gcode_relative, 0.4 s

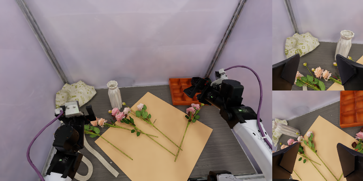R 366 -256 318, 92 21 -34, 0 -86 -51, 89. L 310 299 331, 98 15 9, 15 -99 -3, 83. Camera -73 48 831, 69 -2 -73, -6 -100 -3

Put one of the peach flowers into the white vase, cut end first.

T2 G91 G1 X-3.0 Y-11.2 Z-54.3 A-7.8 B13.0 C4.0 S66.2
